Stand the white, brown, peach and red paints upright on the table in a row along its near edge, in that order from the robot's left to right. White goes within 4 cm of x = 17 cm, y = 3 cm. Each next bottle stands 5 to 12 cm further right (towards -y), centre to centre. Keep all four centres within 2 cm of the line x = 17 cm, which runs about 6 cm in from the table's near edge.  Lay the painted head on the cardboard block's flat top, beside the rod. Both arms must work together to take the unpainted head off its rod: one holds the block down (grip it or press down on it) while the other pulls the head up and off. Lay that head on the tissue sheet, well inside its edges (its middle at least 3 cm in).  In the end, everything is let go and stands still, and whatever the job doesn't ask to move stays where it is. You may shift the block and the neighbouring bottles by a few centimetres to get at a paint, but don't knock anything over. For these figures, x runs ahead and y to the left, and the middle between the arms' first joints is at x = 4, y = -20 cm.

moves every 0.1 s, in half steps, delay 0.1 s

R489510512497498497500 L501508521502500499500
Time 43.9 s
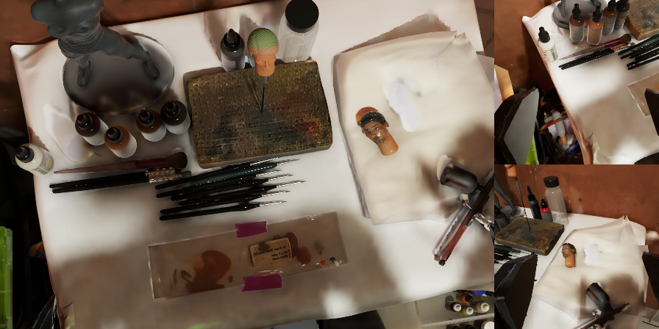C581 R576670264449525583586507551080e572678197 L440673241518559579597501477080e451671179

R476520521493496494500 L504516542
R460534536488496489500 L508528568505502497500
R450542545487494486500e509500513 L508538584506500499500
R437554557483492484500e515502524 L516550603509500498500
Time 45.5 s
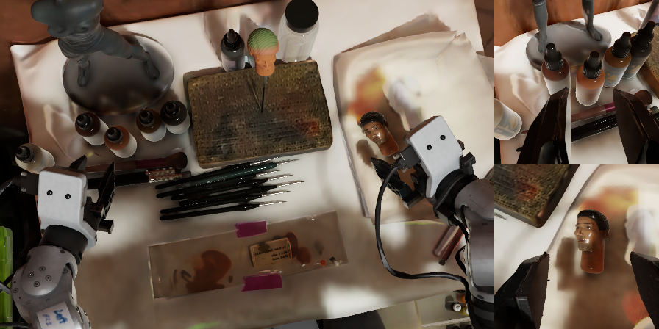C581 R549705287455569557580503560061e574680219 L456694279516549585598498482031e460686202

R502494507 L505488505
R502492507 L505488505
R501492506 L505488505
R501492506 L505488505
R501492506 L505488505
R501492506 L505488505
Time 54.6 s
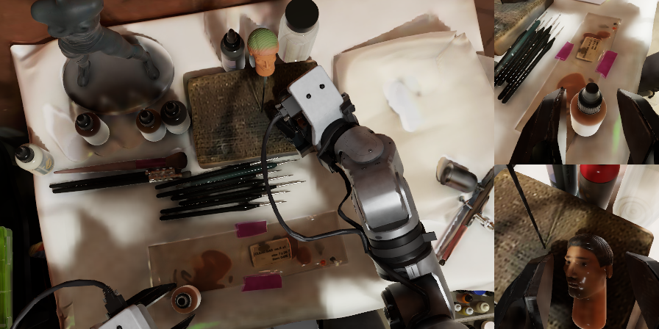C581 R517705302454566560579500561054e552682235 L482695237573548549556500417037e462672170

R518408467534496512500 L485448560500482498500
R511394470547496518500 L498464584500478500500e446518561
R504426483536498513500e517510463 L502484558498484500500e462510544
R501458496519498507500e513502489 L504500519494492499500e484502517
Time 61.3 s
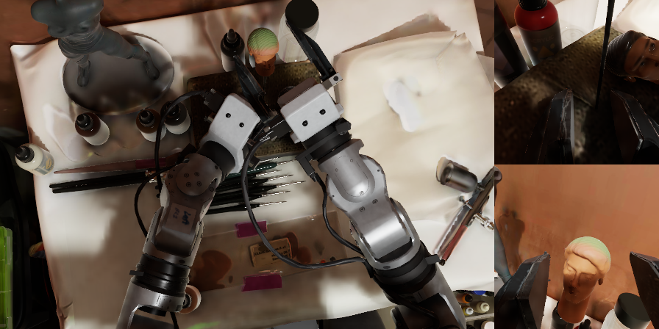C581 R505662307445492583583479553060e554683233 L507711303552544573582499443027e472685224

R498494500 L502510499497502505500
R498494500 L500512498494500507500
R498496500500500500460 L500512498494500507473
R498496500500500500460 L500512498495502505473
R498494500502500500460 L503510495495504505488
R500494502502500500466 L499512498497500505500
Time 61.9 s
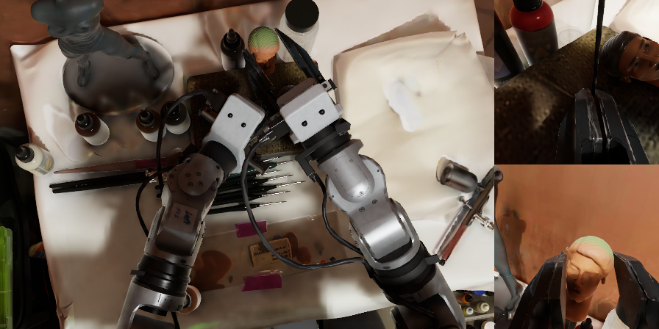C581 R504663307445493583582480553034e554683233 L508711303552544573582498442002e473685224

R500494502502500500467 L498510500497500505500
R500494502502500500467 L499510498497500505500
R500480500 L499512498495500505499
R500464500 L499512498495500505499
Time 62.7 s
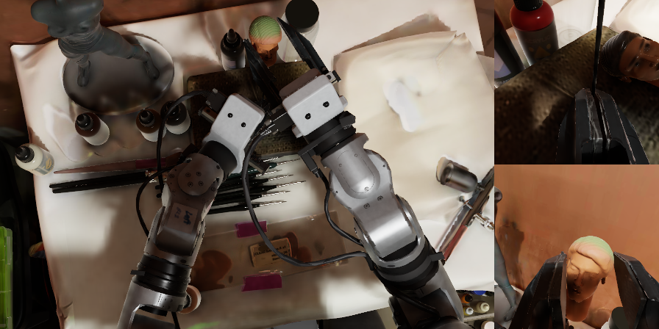C581 R505655307445492583582480553034e554681237 L508711303552544573582498442002e473685224

R565512502468502496490 L497512497494500507499
R578516501462502497490 L497512497496500507499
R595530500452502493490 L498508500497500503499
R603540500447502491490 L498504500502500500499
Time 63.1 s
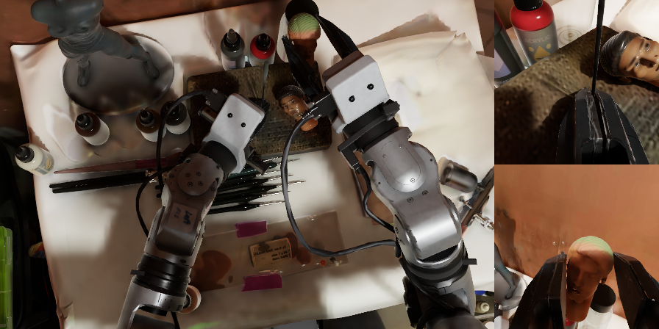C581 R519656308446512584583489555034e559678241 L508711303552544573582498442002e472685224

R603566498440502485490 L488506497
R597586497437500480490 L480508497
R581610495435500472490 L472508495
R569620494438500468490 L468508496
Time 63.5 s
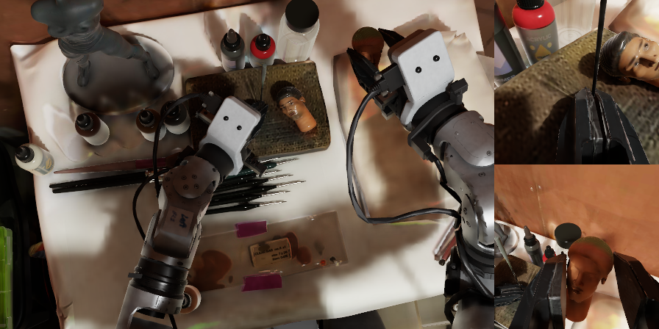C581 R537669308452547574583498556034e568671245 L507711302554542573581497442002e471685223

R558628491440498467490 L464508497497498505499
R558630491443498465490 L463508499497498505499
R551616494448498467490 L471508501499496506499
R550604496454500468490 L479508501499496506499
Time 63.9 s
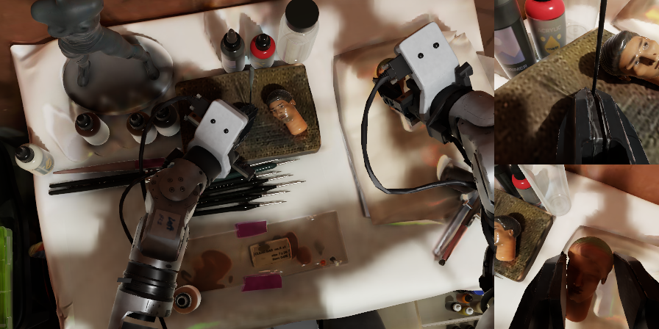C581 R546691306463578550581500558034e575665247 L504711301555542572581496441002e470685222

R544586498467502475490 L483508502498496508499
R539572499476502482490 L485508503498496508499
R529554501486502488490 L485508503498498508523
R522544503492502492490 L486508505498498508523
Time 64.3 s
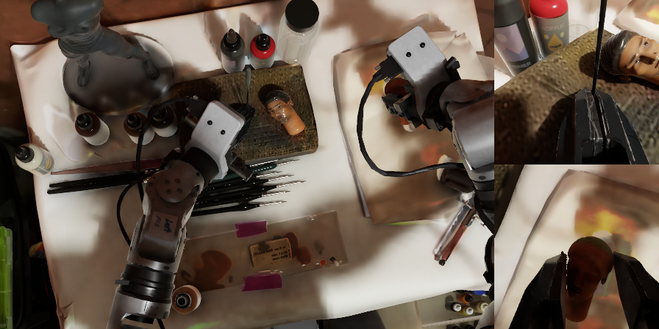C581 R551705305473590535581501559034e574662250 L503711300555542572581496441008e469685222

R513538505497504495490 L486508505498496508516
R511538505 L486508505498496508500
R511530505 L477494492498496508500
R516526504 L468478480498496508500
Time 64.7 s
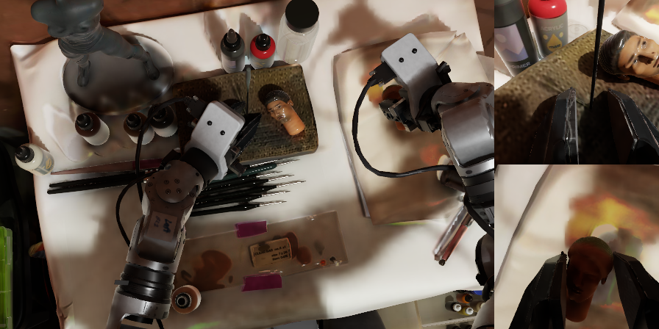C581 R551712305474591533581501559034e572664250 L502711300554543572581497441023e468685220

R513514505 L458456463499496506500
R511504505 L459436459
R512500503 L447420454504492501500
R510498502 L435416453504488501500
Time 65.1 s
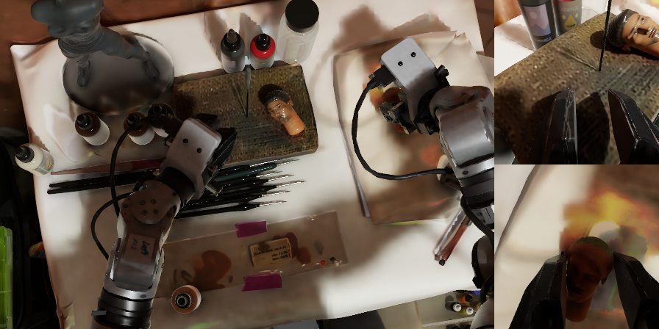C581 R551714305475591534581501559034e572665249 L493705291549547573584498445024e462685213

R510498502 L416416449504480501500
R510498502 L404414448503476503500
R510498502 L389428457503472503500
R510498502 L376440470503468503500
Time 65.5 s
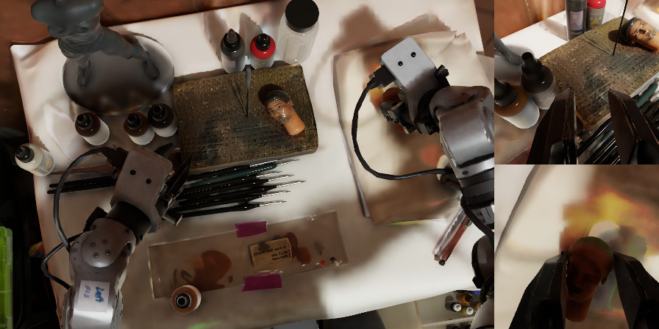C581 R551714305475591534581500559034e572665249 L476693281538549578590498457024e456684205

R510498502 L373468496503464503508
R508498502 L375488515504464501508
R506500501 L393506525504468501509
R506500501 L408510529503472503506
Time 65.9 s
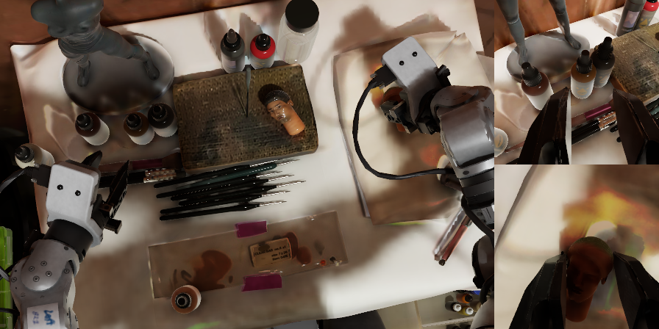C581 R552714305475591534581500559034e572665249 L456691280523549584597497475034e454682202

R506500501 L432506527503480505500
R504498501 L449502523503484503500
R504498501 L468496515503490503500
R504498501 L481490512505494503500
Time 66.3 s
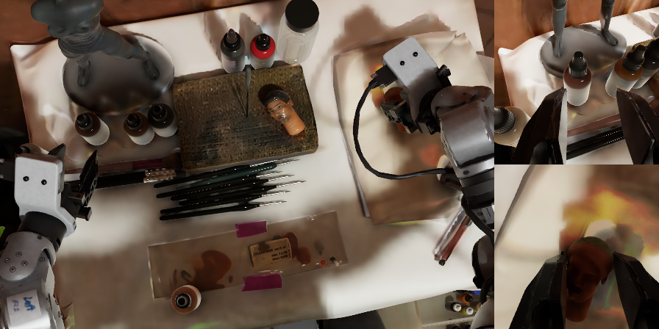C581 R552714305475591534581500558034e572665249 L448694283515549586599497484036e453682203

R504498501 L490488508505498505500
R504498501 L490488508505498505500
L490488508
L492490506
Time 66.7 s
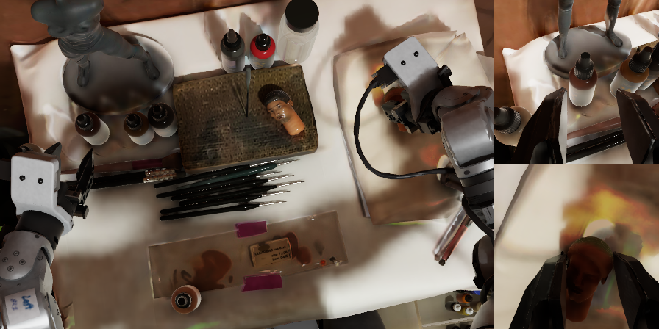C581 R552714305476591534581500558034e572664249 L448694283515549586599497484036e453682203

L492490506
L492490506
L492490506
L492490506
L492490506
L492490506
L495492505
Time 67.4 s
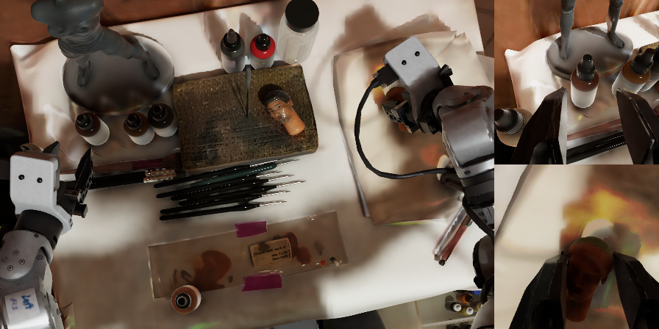C581 R553714305476591534582500558034e572664249 L447693284514548587599499485036e453682203

L497496503
hold
hold
hold
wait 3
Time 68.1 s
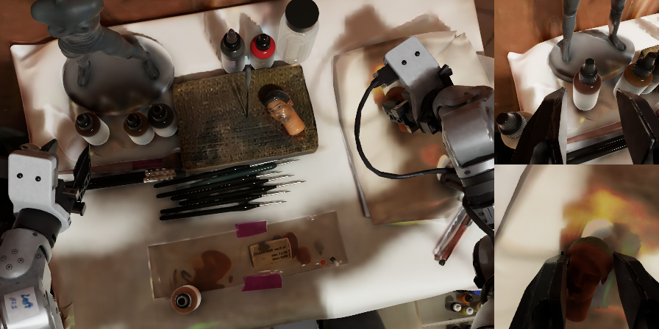C581 R553714305476591534582500558034e572664249 L447693284513548587599499485036e453682205

hold
R500500500500500500519 L502508517
R500500500500500500519 L505516532
R503478495507498506515 L507524539
R506456491516498512500 L508530535
R491428487526500521500 L508530533
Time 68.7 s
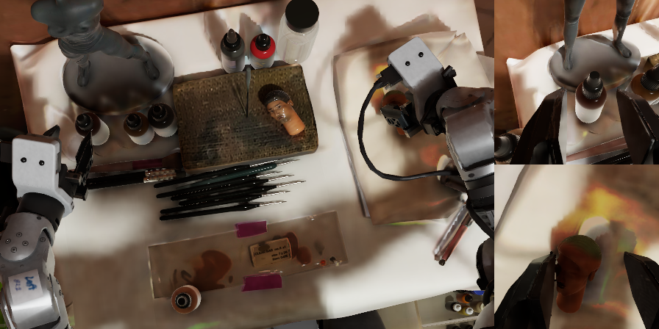C581 R555711304475589537582499558051e574665247 L447695290513547587599500486036e454682208

R472412489533500526500 L509530531
R433412496535502527496 L508524525
R404420505535506525500 L507518520
R377434505532508522492 L507510512
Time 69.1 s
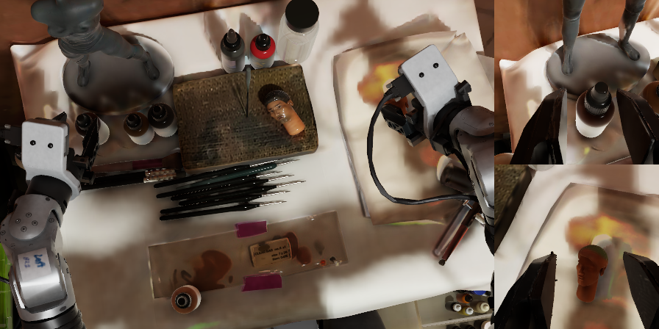C581 R544698303462575554582501557048e573670242 L448699295512548587599500486036e455682212

R375442507528510519494 L507504506
R381460516525512514492 L506500501
R391480525522514510494 L506500501
R408502529517512504489 L506500501
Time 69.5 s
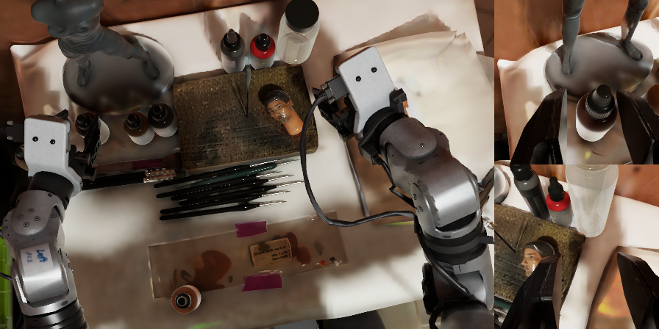C581 R522691306459561568586502550038e558677242 L448700295512548587599500486036e455682212

R419510530514510503491 L506500501
R441512523510508500494 L506500501
R449508514508504502500 L506500501
R468502507506500501500 L506500501
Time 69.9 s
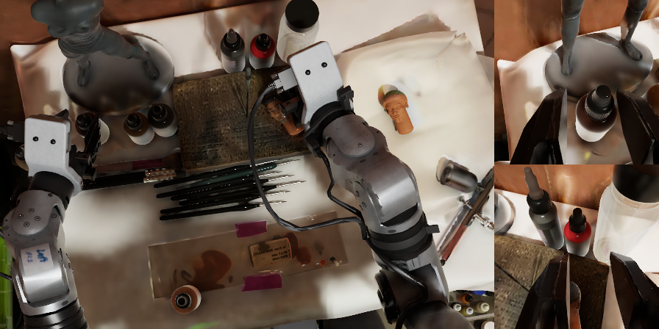C581 R513693310464557574590500544029e548679241 L448700295513548587599500486036e455682212

R475498502 L504500501
R480494497504494501500 L504498501
R479496495502494500500 L504498501
R479494495502494500500 L504498501
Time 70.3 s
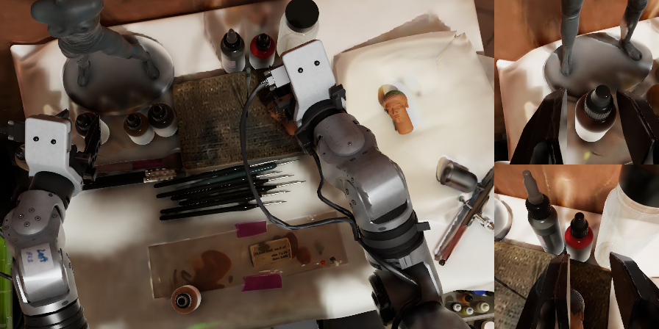C581 R512693311464556575590500543029e547679241 L448700295513548587599500486036e455682212

R481496495 L504498501
R481496495502494500500 L504498501
R481496493502494500500 L504498501
R481494495502494500500 L504500501
R481494495
R481494493
R481494493
R481494493
R477502511 L500498500500500500464
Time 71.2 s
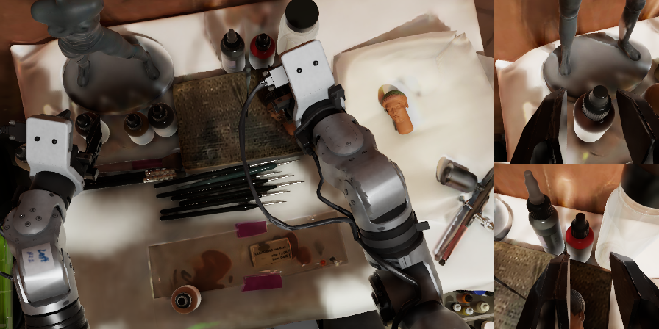C581 R512693311464556575590500543029e547678242 L448700295513548587599499486036e455682212

R471508526 L500498502500500500464
R469516534 L501478496500500500479
R474520531 L502456490500500500482
R477520525 L510444465500508500482
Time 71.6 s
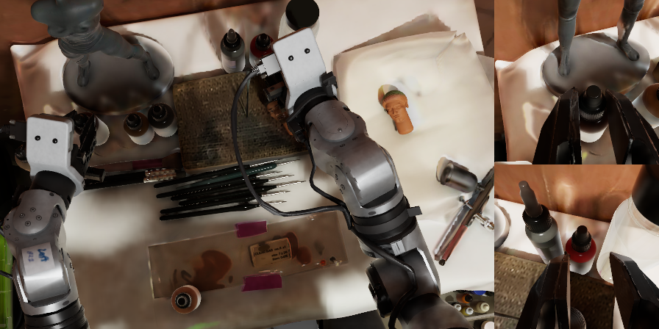C581 R509696317464556575590499544029e546677244 L449698295513549586599500485019e454682211

R476518521 L516444442502514499482
R477516519 L529468408500526498490
R475514517 L538486388500534498490
R478512513 L542492377504540501490
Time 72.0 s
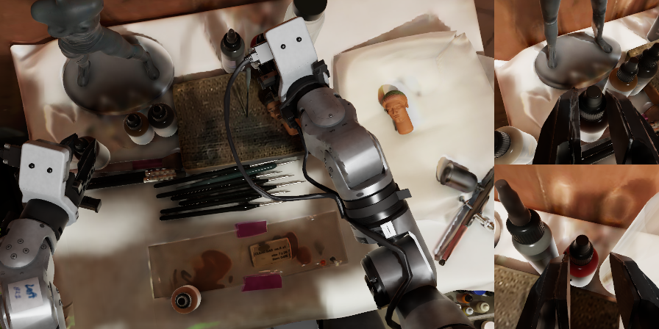C581 R508699321464556575590499544029e544675247 L453693280525551583596498472019e452680200

R481510512 L545488375508542500490
R484502506 L543486375508544500490
R485498503 L542486377508544500490
R486494499 L539490384508540502490
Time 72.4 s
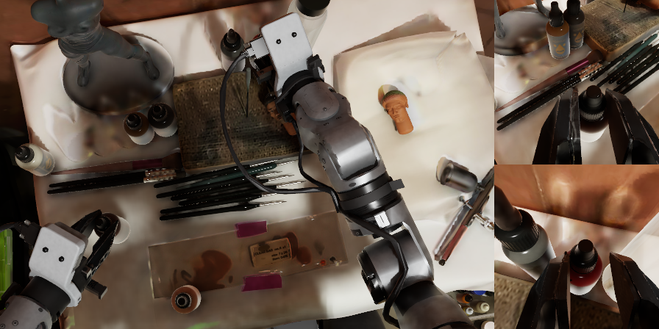C581 R507701322464556575590499544029e543674248 L462694256547549574585497448019e455675180

R486494499 L535492391508538502490
R486494499 L526502412505530503490
R486494499 L518512424503524503490
R486494499 L508526449501514502490
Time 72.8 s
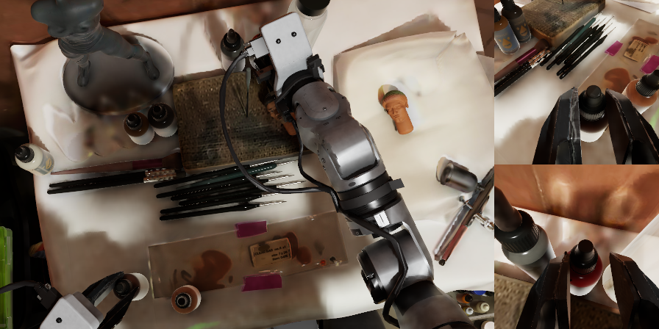C581 R507701322464556575590499544029e543673248 L468693240561546565573500432019e462670169

R486494499 L505536464500508502490
R486494497 L501538480
R486494497 L499534485
R486494497 L498522489
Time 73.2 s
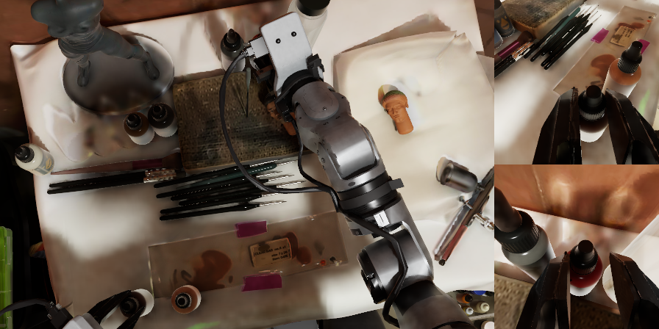C581 R507701322464556575590499544029e543673248 L469698237563546563570502429019e465670167

R486494497 L498512489
R486494497 L498506489
R486494497 L498506489
R486494497 L498506489
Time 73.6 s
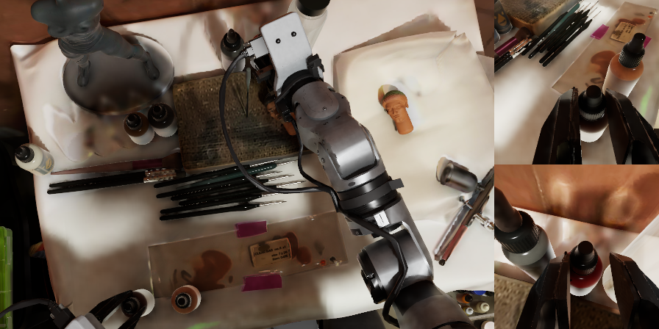C581 R507701322464556575590499544029e543673248 L469699237563546563570502428019e465671168

R486494497 L498506489
R488494499 L498506491494498499490
R492496500 L496506491494498499490
R496498501 L498506489
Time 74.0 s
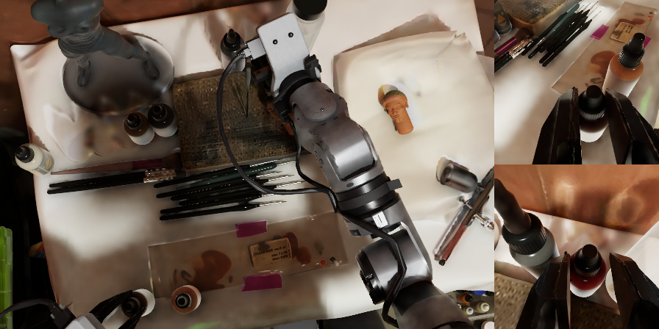C581 R505701322463556575589499545029e543673248 L469699237563546563570502428019e465671168

L498504491
L498504491
R496498499 L498504491
L498504491
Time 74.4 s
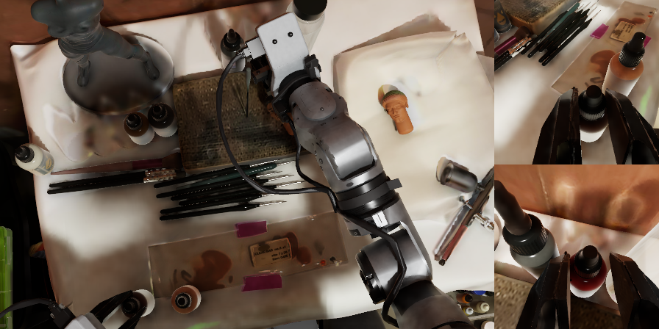C581 R505701322463556574589499545029e543673248 L469699237563546562570501428019e465671168

L498504491
L498504491
L498502493
hold
